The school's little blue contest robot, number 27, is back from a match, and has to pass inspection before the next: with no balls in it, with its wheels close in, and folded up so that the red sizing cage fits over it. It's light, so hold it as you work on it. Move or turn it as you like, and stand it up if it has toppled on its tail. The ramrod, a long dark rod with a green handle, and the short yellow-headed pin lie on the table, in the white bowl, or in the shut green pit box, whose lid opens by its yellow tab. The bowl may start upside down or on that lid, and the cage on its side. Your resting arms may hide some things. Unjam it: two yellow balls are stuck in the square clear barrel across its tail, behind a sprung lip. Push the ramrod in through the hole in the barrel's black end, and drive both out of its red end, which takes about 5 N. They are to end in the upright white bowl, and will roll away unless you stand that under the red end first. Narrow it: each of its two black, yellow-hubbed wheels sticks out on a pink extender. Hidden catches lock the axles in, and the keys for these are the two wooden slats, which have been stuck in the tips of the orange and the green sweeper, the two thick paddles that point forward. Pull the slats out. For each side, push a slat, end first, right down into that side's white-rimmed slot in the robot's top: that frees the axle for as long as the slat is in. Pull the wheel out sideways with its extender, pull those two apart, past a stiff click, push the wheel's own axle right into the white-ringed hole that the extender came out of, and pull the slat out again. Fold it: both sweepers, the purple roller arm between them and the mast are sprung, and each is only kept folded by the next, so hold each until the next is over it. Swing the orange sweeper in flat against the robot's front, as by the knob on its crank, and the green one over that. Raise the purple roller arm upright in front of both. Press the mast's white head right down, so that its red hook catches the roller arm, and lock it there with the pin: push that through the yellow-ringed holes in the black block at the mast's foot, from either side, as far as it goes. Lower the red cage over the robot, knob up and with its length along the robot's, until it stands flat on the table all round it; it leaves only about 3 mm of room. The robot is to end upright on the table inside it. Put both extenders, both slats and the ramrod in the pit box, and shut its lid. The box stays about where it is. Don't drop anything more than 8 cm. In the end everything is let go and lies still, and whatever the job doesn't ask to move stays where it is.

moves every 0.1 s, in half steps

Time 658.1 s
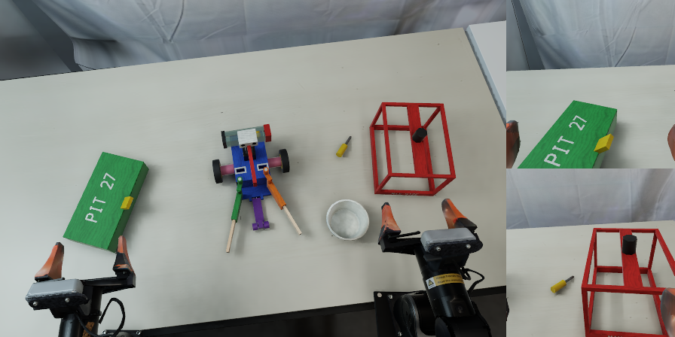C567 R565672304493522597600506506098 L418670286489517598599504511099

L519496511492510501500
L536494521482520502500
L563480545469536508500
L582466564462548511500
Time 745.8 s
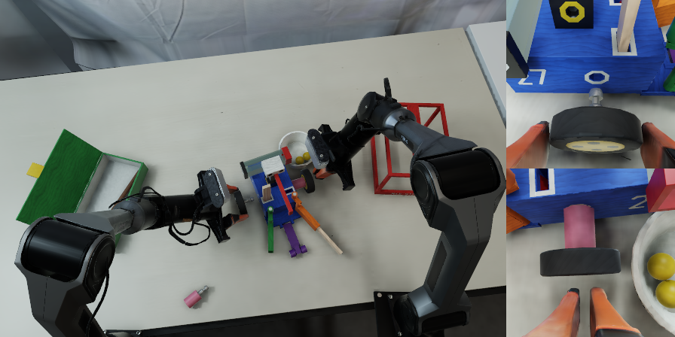C567 R527711333459588478475512596000 L482713317572564527534501406057

hold
hold
hold
hold
R492502497 L508502501
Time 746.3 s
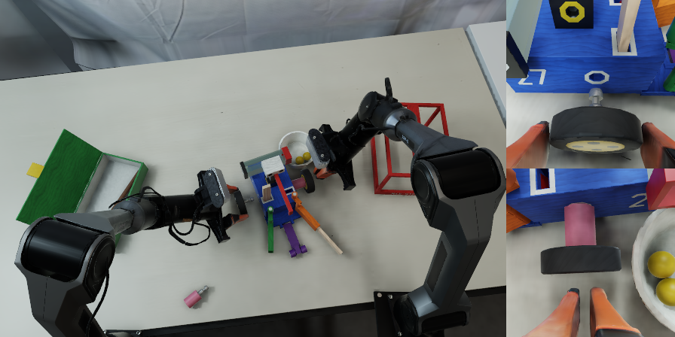C567 R527711333459588478475513596000 L482713317572564527534501406057

R485506494 L516504504
R479508491 L519502507
R477508491 L517500508
R481508493 L515500508
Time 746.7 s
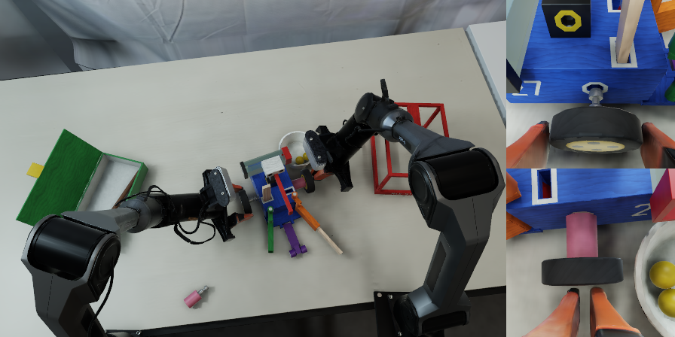C567 R525711332459588477474512596000 L485713318572564527534501406057

R487506494 L513502506
R491506495 L513502506
R491506495 L513504506
R489504494 L515502506
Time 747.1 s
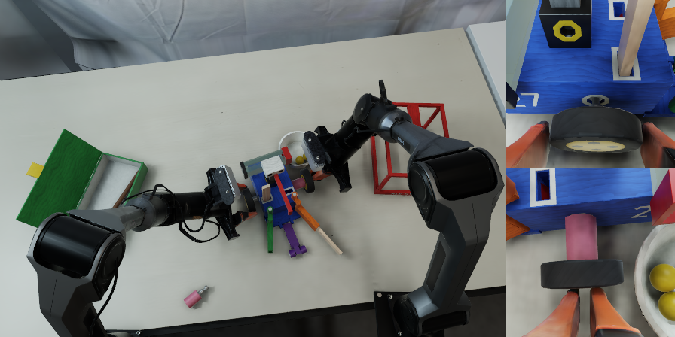C567 R525712332459588478474512596000 L487713319572564527534501406057

R489504494 L515502506
R487504492 L517500506
R487502490 L517498506
R487502490498500502500 L513496506500500498490
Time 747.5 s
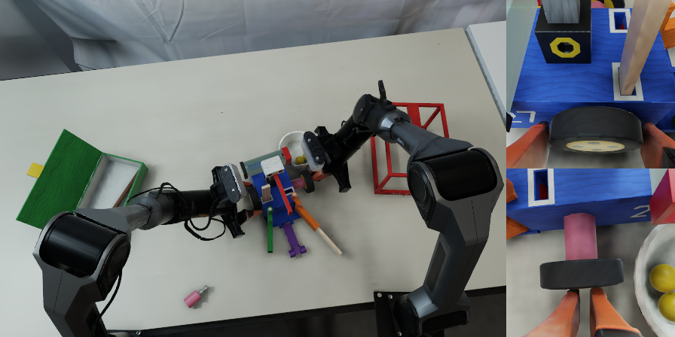C567 R525712332459589478474512596000 L490713319572564527534501406057

R485502490 L512494504
R483500488 L514490504503502496490
R483500488 L514490502
R480500487496500503500 L516486502503502494490
R478500485496500503500 L522482503503504492490
R478498485 L522482503503504492490
R478498485 L520482503503504492490
R478500485 L520482503503504492490
R478500485 L520482503503504492490
R478500485 L520482503503504492490
R480500485 L520482503503504492490
R480500485 L520482503503502492490
R480500485 L520482503503504492490
R480500485 L520482503503504494490
R491500493498500502500 L510490501503502496490
R500500500500500500500 L500500500500500500490
R500500498 L500498500500500500518
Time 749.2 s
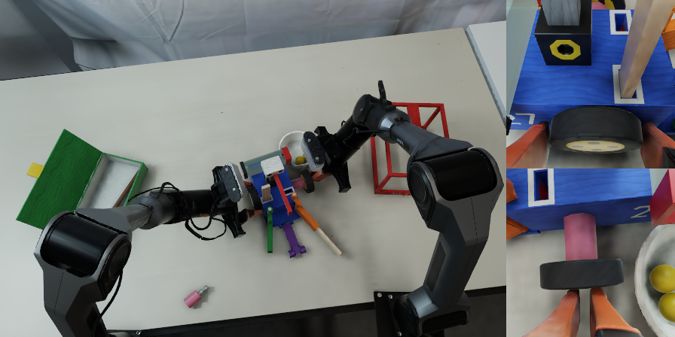C567 R525712332459589478474512596000 L490713320572564527534501406058

R498500498 L502498500500500498518
L502496500500500498514
hold
hold
